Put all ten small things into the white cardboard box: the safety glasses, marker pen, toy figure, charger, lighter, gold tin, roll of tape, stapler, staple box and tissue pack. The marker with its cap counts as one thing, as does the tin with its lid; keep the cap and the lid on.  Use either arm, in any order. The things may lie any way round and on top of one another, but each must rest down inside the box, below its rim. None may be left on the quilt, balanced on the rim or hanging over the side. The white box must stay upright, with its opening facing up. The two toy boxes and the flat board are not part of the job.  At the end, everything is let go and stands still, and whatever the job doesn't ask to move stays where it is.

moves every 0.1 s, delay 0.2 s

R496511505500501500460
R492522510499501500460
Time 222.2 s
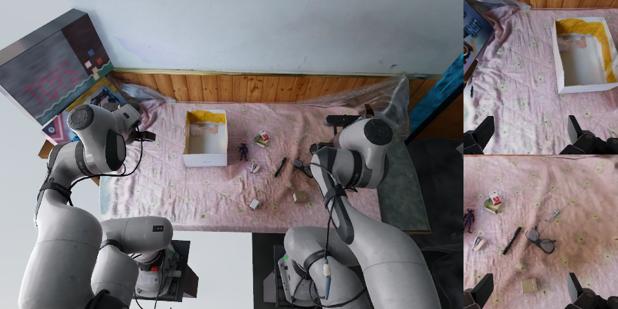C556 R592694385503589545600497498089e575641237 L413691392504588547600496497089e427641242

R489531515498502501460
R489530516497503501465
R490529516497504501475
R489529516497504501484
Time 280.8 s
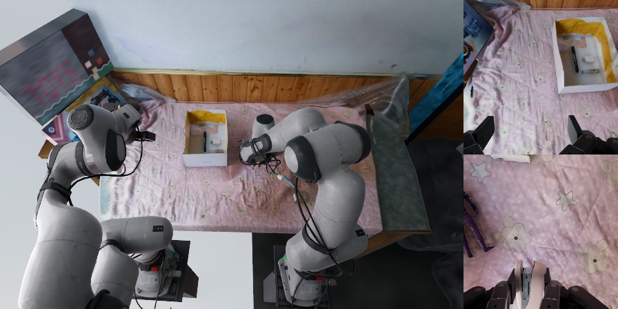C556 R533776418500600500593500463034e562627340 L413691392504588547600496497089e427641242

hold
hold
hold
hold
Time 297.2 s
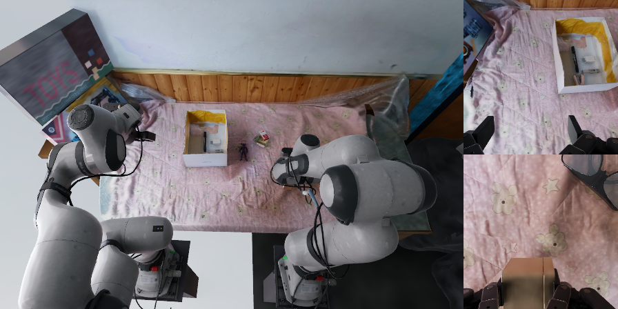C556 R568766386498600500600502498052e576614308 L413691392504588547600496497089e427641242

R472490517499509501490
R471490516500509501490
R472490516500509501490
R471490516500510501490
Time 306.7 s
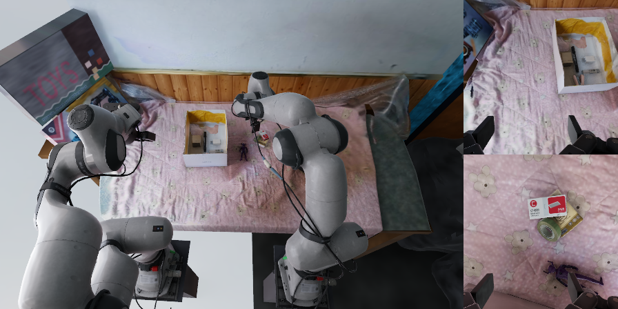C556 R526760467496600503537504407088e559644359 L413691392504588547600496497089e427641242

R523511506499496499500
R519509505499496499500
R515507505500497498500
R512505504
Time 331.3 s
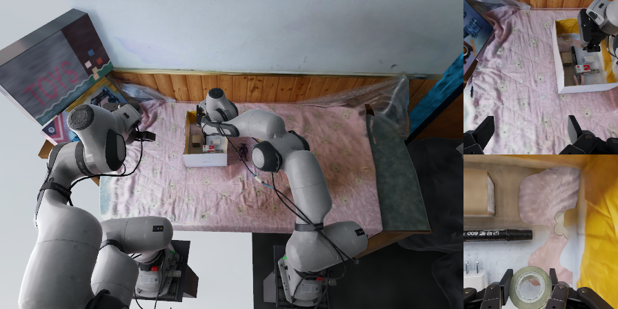C556 R472781476489598518494481598048e544678371 L413691392504588547600496497089e427641242

R500505501
R500506500
R499503501
hold
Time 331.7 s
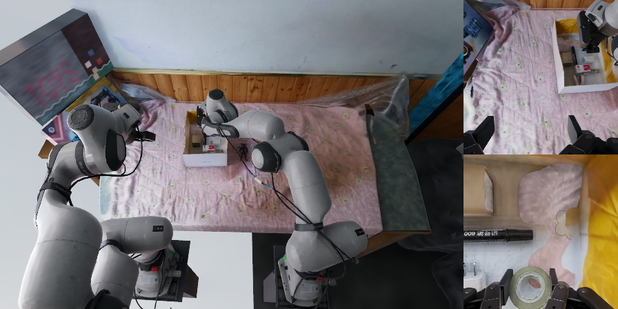C556 R472783476489598518494481598048e544679372 L413691392504588547600496497089e427641242

hold
hold
R500500501501500500530
R500499501501500500530
R500500500500501500530
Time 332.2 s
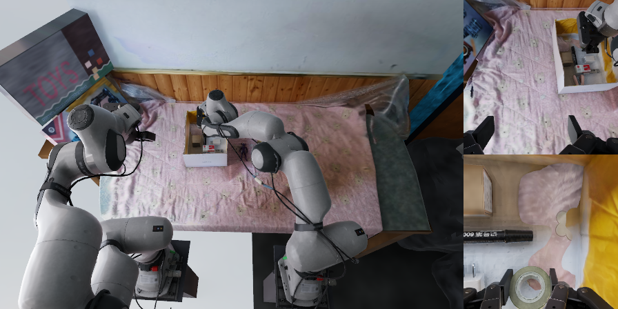C556 R472783477489598519494481598048e544680372 L413691392504588547600496497089e427641242

R500500499500501500523
R500500499500500500513
R500499500
hold
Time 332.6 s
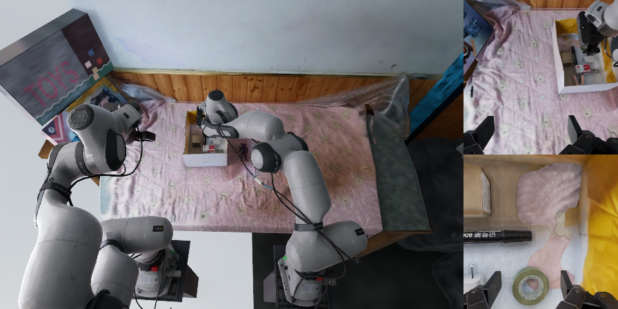C556 R472783477490598519494480598076e544680372 L413691392504588547600496497089e427641242

hold
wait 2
R500487500
R500474499
R502455498
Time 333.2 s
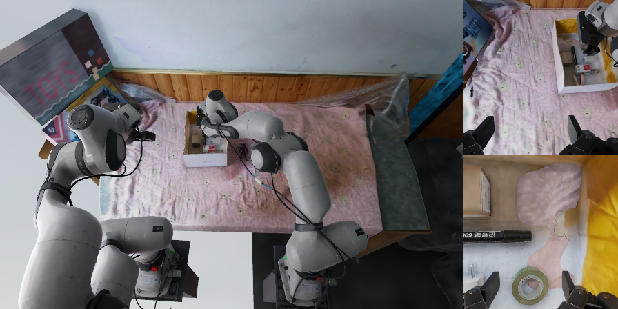C556 R472782477489597520494480598077e544677371 L413691392504588547600496497089e427641242

R504446496
R518448495498504501500
R530455493498508501500
R536473493498513501500
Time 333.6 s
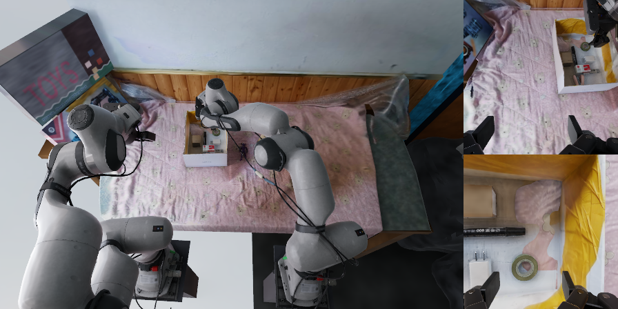C556 R474760477490598519497480598077e547666368 L413691392504588547600496497089e427641242

R532485492498517501500
R529497492498518501500
R530498494498519502500
R530499494498519502500
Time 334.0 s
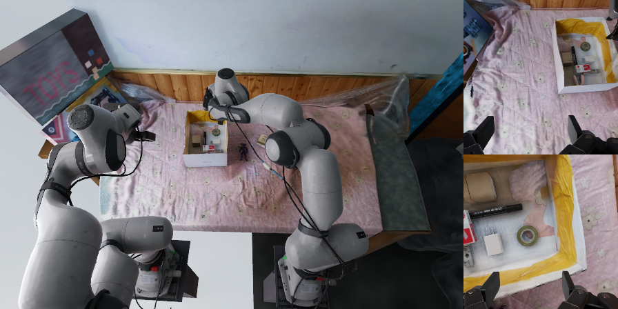C556 R487752475492598519517483597077e553654365 L413691392504588547600496497089e427641242

R529500494498518501500
R526503494498518501500
R525503495498519501500
R524503495498519501500
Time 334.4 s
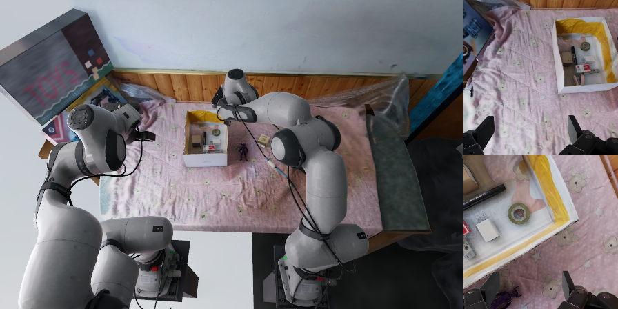C556 R502752472496598517547487587077e557647361 L413691392504588547600496497089e427641242

R522504495498518501500
R521505495498518501500
R520506496498519501500
R518506496498519502500
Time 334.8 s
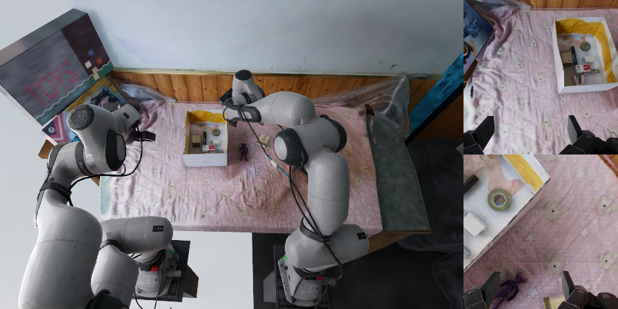C556 R512754470499599514570491571077e559644359 L413691392504588547600496497089e427641242

R517505496498518502500
R517506496498518501500
R516506497498519501500
R514507497498519501500
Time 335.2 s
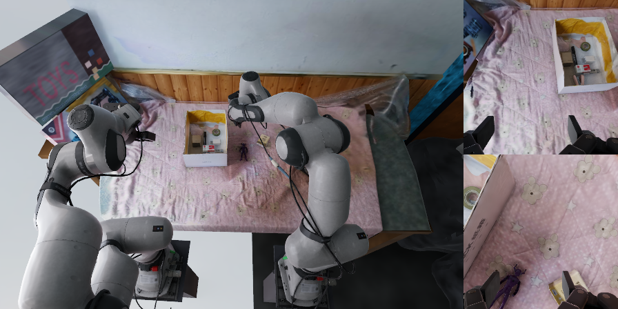C556 R520756468500599512588494548077e560643359 L413691392504588547600496497089e427641242

R514507496498518501500
R515507496497518501500
R514508496497519501500
R514508497498519501500
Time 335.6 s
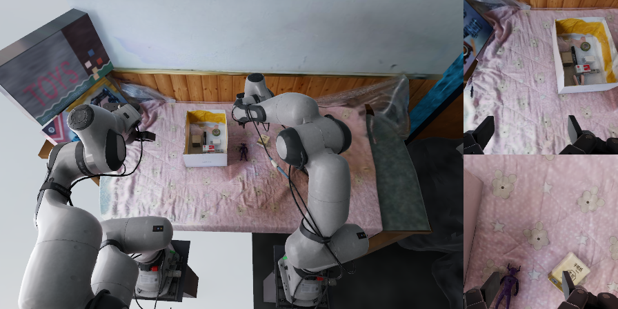C556 R526759467501600508598497521077e560643359 L413691392504588547600496497089e427641242

R513510497498518501500
R513510498498519501500
R513509499498519501500
R512510498497518501500
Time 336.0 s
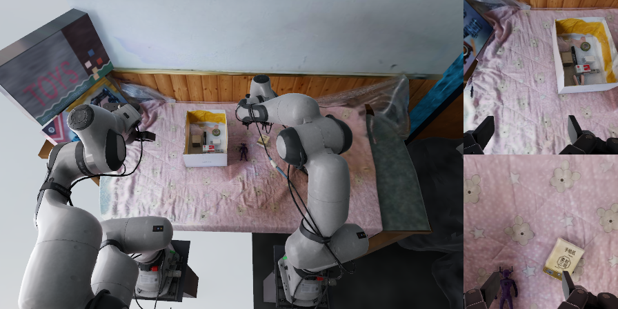C556 R533763466501600504600499492077e561643359 L413691392504588547600496497089e427641242

R512510497497518501500
R513510498498514501500
R511509498499508500500
R509508498500505500500
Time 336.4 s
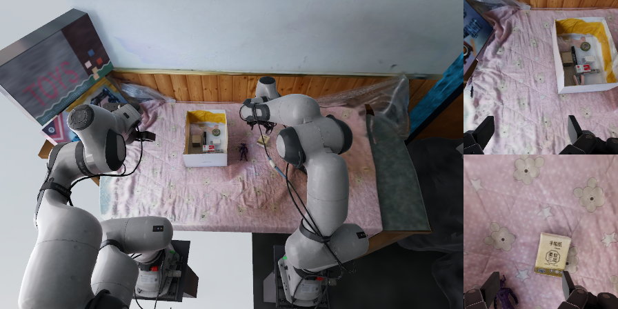C556 R538766465501600501595500469077e561644360 L413691392504588547600496497089e427641242

R507507499500504500500
R506505499500504501500
R505504499499504501500
R505505499500503500500
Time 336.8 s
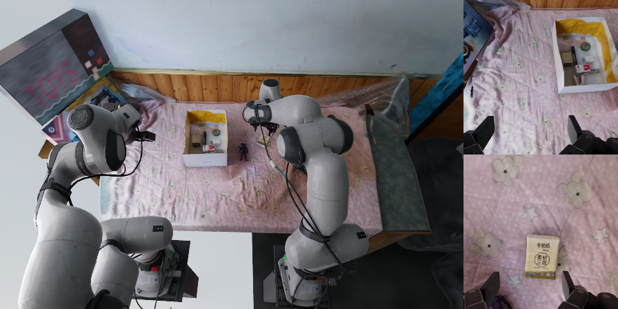C556 R542769464500600500592500461077e562645361 L413691392504588547600496497089e427641242

R504505499500503500500
R504505499500503500500
R502503500
hold
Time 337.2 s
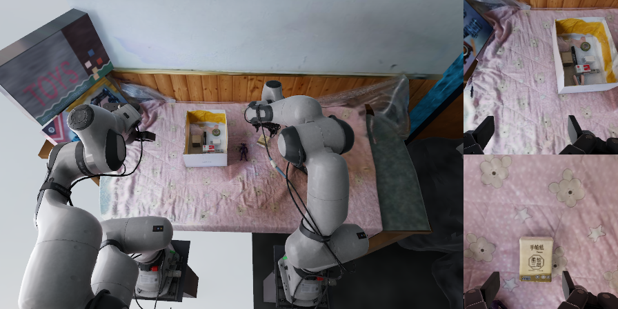C556 R545771463500600500590500457077e563645361 L413691392504588547600496497089e427641242

hold
hold
R499512501500501500500
R500522501500502500500
R500519501
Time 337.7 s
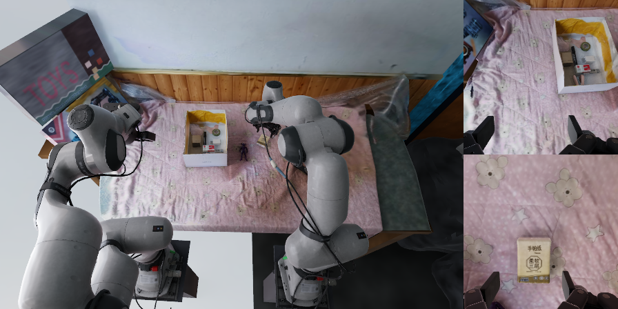C556 R545772463500600500590500456077e563646362 L413691392504588547600496497089e427641242

R500514501
R500510500
R500515500
R500514501
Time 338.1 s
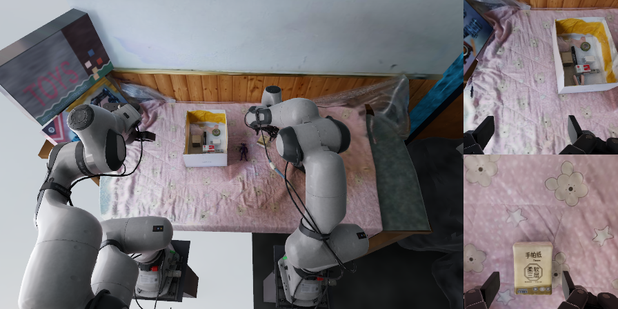C556 R545779463500600500589500454077e562649364 L413691392504588547600496497089e427641242

R500509501500501501500
R500506501
R500507501
R499508501
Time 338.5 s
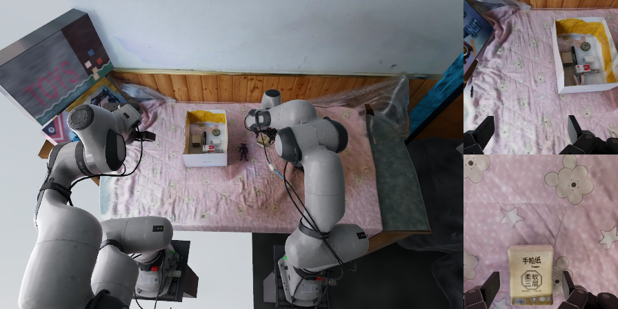C556 R545784463500600500589500453077e562652366 L413691392504588547600496497089e427641242

R499507500
R500505500
R500502500
R499500500
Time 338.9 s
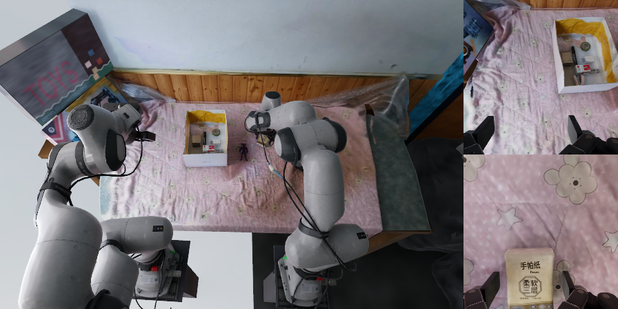C556 R545787463500600500589500454077e562653366 L413691392504588547600496497089e427641242

R499500500
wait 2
R500500500500500500460
R500500500500500500460
R500500500500500500460
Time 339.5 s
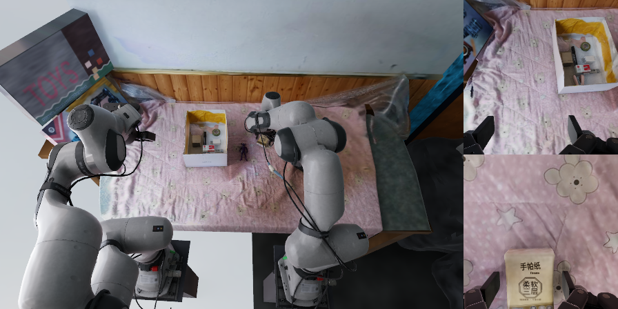C556 R545787463500600500589500454074e562653367 L413691392504588547600496497089e427641242

R500500500500500500460
R500500500500500500460
R500500500500500500460
R500500500500500500460
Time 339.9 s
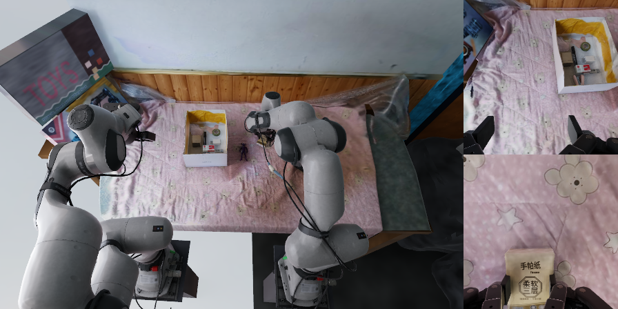C556 R545787463500600500589500454045e562653367 L413691392504588547600496497089e427641242

R500500500500500500460
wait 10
R500494500
R500488500
R500473499
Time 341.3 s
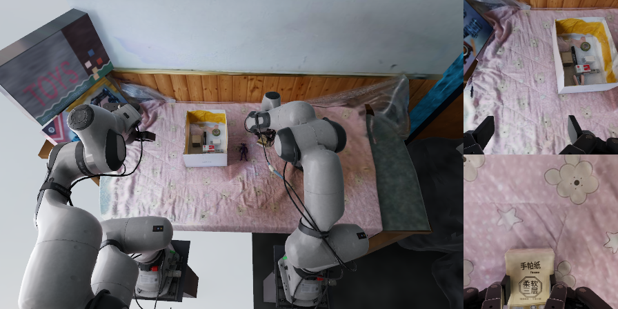C556 R545787463500600500589500454045e562652366 L413691392504588547600496497089e427641242

R501463498
R501474498
R501493498
R501507499
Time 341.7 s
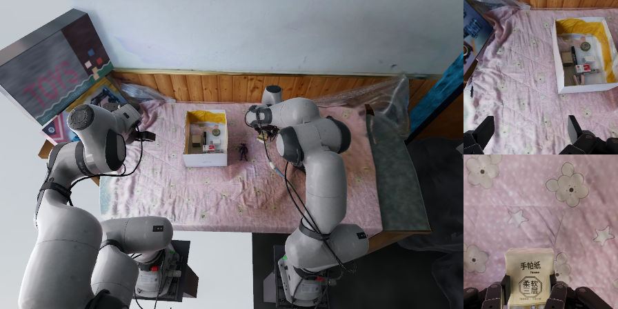C556 R545774464499600500589501454045e562648363 L413691392504588547600496497089e427641242

R501503500
R501497500
R501498499
hold
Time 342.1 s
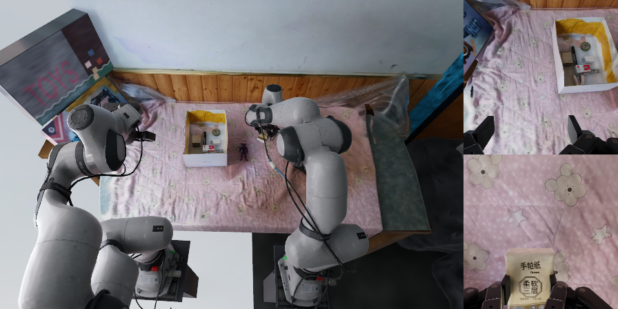C556 R545776464499600500589501454045e563647363 L413691392504588547600496497089e427641242

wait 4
R490492499500502500490
R480484498500504500490
R472478498499507500490
R473478498499510500490
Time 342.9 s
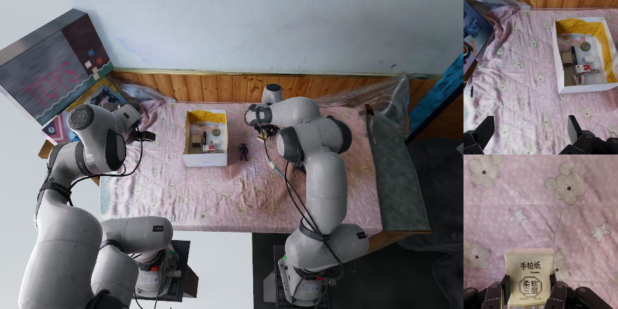C556 R541773463499600500587501451045e561646362 L413691392504588547600496497089e427641242

R475480499500511500490
R474480498500511500490
R472479497500511500490
R473480499500511500490
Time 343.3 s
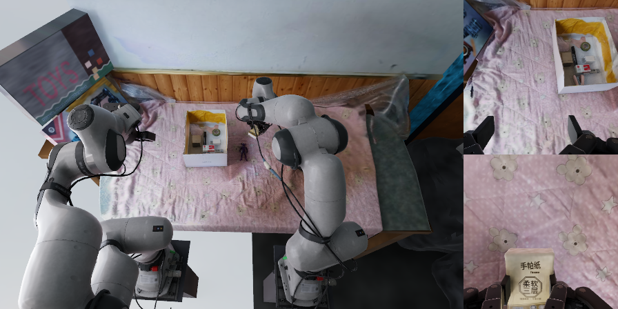C556 R531765463500600500580500439045e557644359 L413691392504588547600496497089e427641242

R473482498500512500490
R471483498499512500490
R470484498499512500490
R469485499500513500490
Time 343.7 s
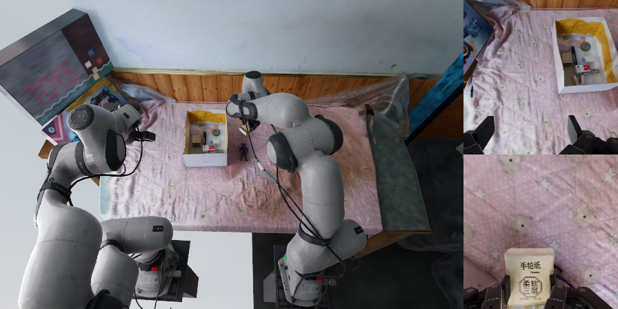C556 R519757462500600500568500426045e553643356 L413691392504588547600496497089e427641242

R469489499500513500490
R468490499500514500490
R467491499499515500490
R467493499499515500490
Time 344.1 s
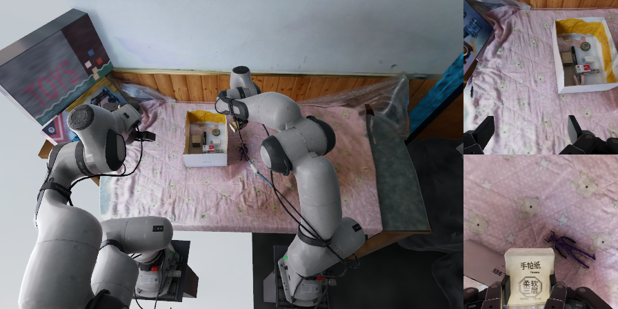C556 R504750461500600500549500413045e547645355 L413691392504588547600496497089e427641242

R466496499500517500490
R466497500500518500490
R466503499500518500490
R467509499500518500490
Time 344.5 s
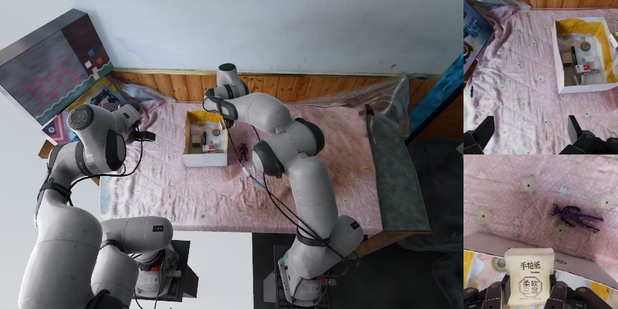C556 R490748460500600500525500403045e541650356 L413691392504588547600496497089e427641242

R478523500500511500490
R487531500500505500490
R497535503
R498534502
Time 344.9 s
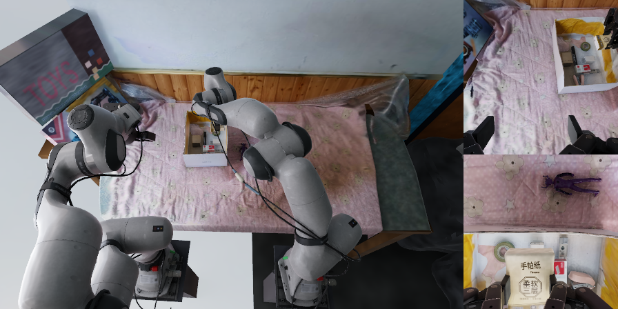C556 R480756460501600500508499400045e536656357 L413691392504588547600496497089e427641242

R498532501
R498519501
R498515501
R498513500
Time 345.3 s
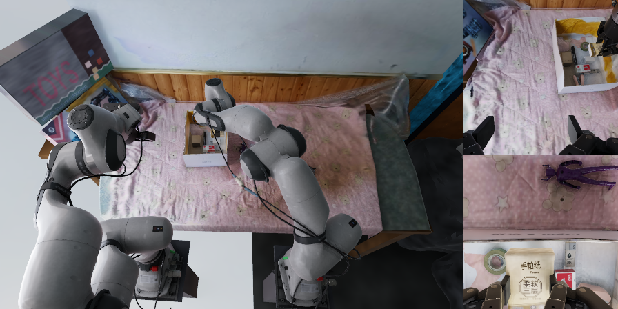C556 R480769460501600500507500400045e534662360 L413691392504588547600496497089e427641242

R498518500
R499517502
R499511501
R498507501
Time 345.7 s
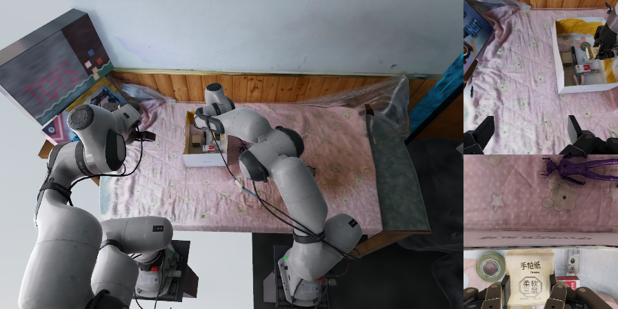C556 R480775460501600500507500400045e533665361 L413691392504588547600496497089e427641242

R498508501
R498508501
R498508501
R498504501
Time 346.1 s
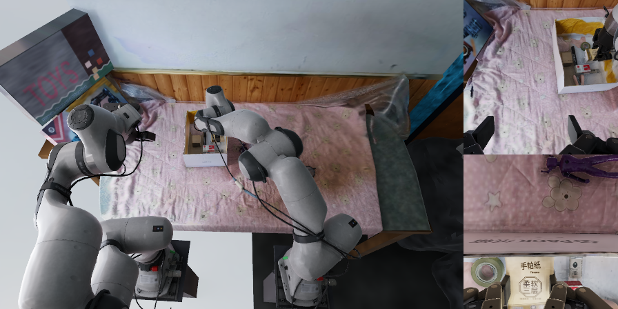C556 R480778460501600500507500400045e533666361 L413691392504588547600496497089e427641242

R498504501
R499504501
R498503501
R498502501
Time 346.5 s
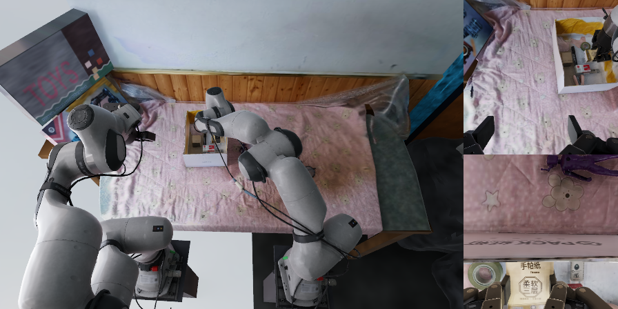C556 R480779460501600500507500400045e533667361 L413691392504588547600496497089e427641242

R498500501
hold
R499501501499500501527
R499501501499500501527
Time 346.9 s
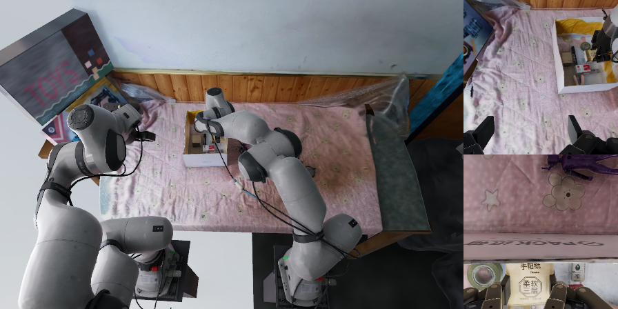C556 R480779460501600500507500400045e533667362 L413691392504588547600496497089e427641242

R499500501499500501527
R499500500500500501520
R498501500500500501511
R499501500
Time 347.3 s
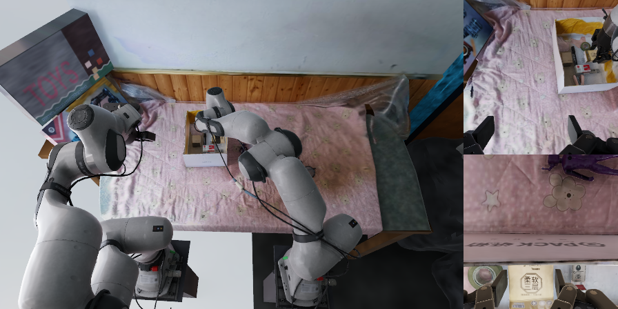C556 R480779460501600500507500400065e533668362 L413691392504588547600496497089e427641242

hold
hold
R499487500
R499474500
R502455498
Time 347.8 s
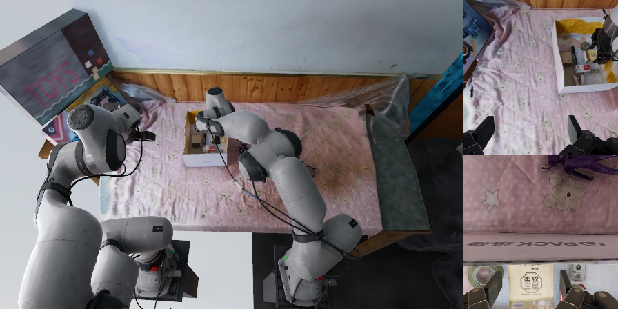C556 R480778461500600500507500400072e533666361 L413691392504588547600496497089e427641242

R506446496
R519452493499495500500
R531462488499490500500
R533482489500485500500
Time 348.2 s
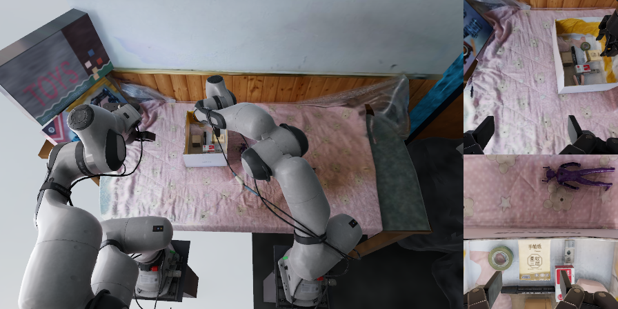C556 R482757459500600500510500400072e537656357 L413691392504588547600496497089e427641242

R525491491501482500500
R518500492501481500500
R519500493500481500500
R521499493500481501500
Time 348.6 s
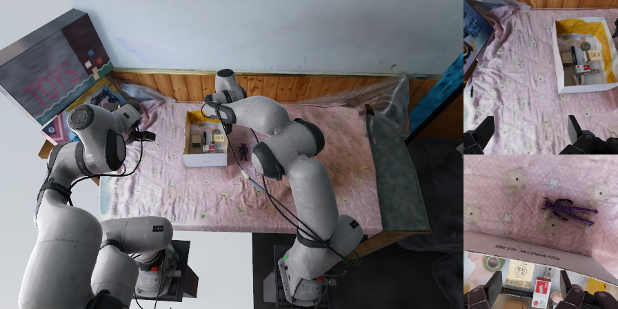C556 R494752455501600500535500406072e543644353 L413691392504588547600496497089e427641242

R519500494500481501500
R517503493500481500500
R516503494500481500500
R515503494500482501500
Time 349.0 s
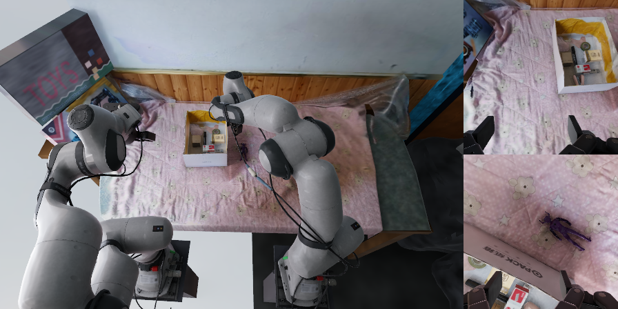C556 R501752453500600499557499418072e547640351 L413691392504588547600496497089e427641242

R516504494500482501500
R515506495500481500500
R514507495501481500500
R513509495501481501500
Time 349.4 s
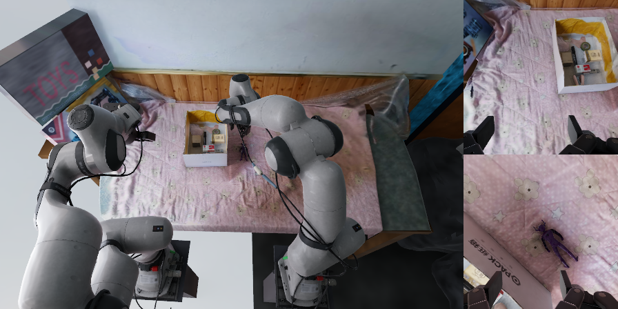C556 R508753450500600499578499437072e551637350 L413691392504588547600496497089e427641242

R513511495500481501500
R510513496500481500500
R507514498500481500500
R504518498500481501500
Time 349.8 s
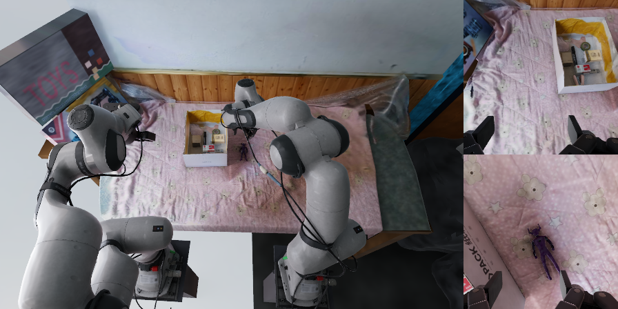C556 R514757447500600499593500462072e554636349 L413691392504588547600496497089e427641242

R504519499500482501500
R502512500501490500500
R500508500501495500500
R500508500500496500500
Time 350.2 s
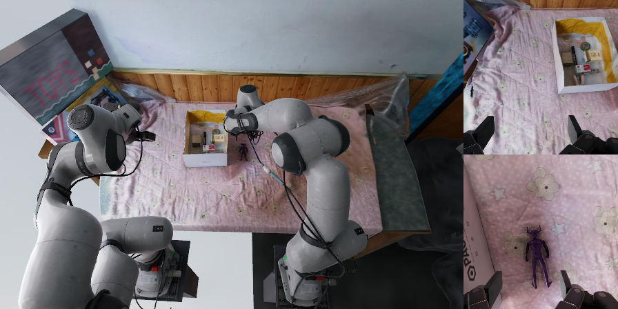C556 R516764446500600499599500488072e555637351 L413691392504588547600496497089e427641242

R502511500500496500500
R501510501500497500500
R500507500500497501500
R500506500500497501500
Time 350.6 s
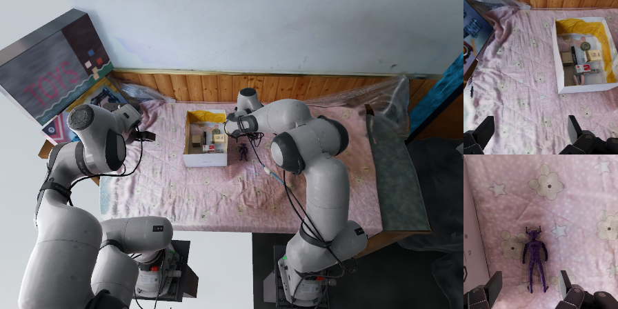C556 R516768446500600500600499493072e555638353 L413691392504588547600496497089e427641242

R501508501500497501500
R499508500
R499504501
hold
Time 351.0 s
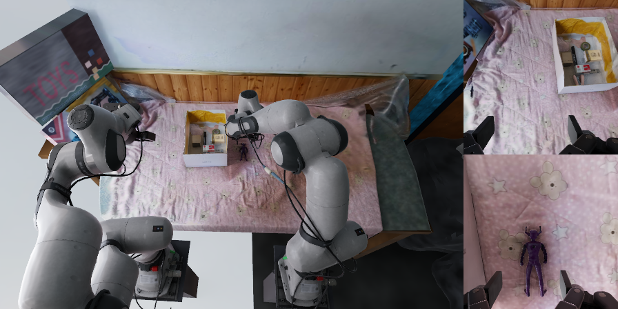C556 R517770446500600499600500498072e556639354 L413691392504588547600496497089e427641242

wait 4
R500512501
R499522501
R499520501
R499514502
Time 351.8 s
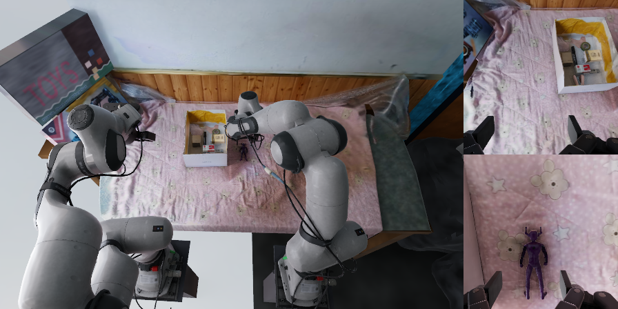C556 R517774446500600499600500498072e555640355 L413691392504588547600496497089e427641242

R500510501
R500514500
R500515501501499499500
R500509502
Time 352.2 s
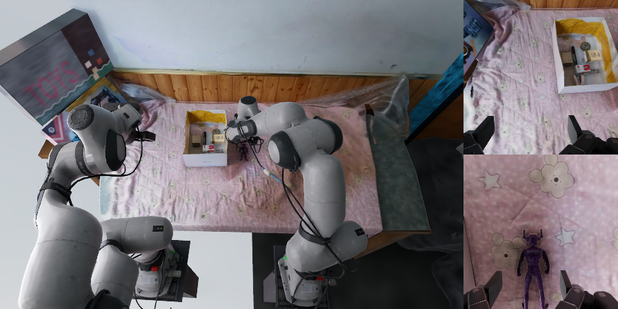C556 R516781446499600499600501498072e554644358 L413691392504588547600496497089e427641242

R500507501
R501507501
R501508501
R500507501
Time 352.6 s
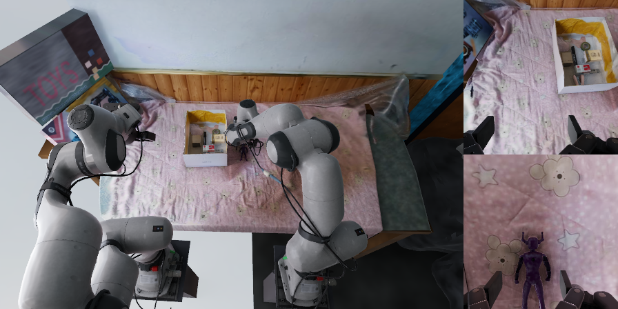C556 R516784446500600500600500499072e554646359 L413691392504588547600496497089e427641242

R500506501
R500503501
hold
hold
